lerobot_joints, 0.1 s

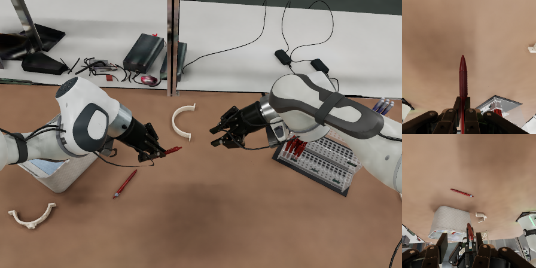R joints 4 5 20 -118 57 126 81, 508 -132 334, -6 74 -67, -100 -2 6, 44. L joints -16 16 -26 -112 -40 144 -97, 490 28 267, -1 -61 -79, 100 -2 1, 8. Camera -10 -6 1097, 57 -9 -82, -3 -100 9
{"right_j1.pos": 4.3, "right_j2.pos": 4.9, "right_j3.pos": 20.0, "right_j4.pos": -117.6, "right_j5.pos": 57.2, "right_j6.pos": 126.1, "right_j7.pos": 81.2, "right_grip.pos": 50, "left_j1.pos": -16.1, "left_j2.pos": 16.4, "left_j3.pos": -25.9, "left_j4.pos": -112.2, "left_j5.pos": -39.8, "left_j6.pos": 144.4, "left_j7.pos": -97.2, "left_grip.pos": 10}

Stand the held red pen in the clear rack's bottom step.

{"right_j1.pos": 6.4, "right_j2.pos": 4.4, "right_j3.pos": 22.2, "right_j4.pos": -120.1, "right_j5.pos": 62.2, "right_j6.pos": 131.9, "right_j7.pos": 77.3, "right_grip.pos": 50, "left_j1.pos": -17.6, "left_j2.pos": 18.7, "left_j3.pos": -26.7, "left_j4.pos": -111.0, "left_j5.pos": -41.6, "left_j6.pos": 148.3, "left_j7.pos": -99.2, "left_grip.pos": 0}
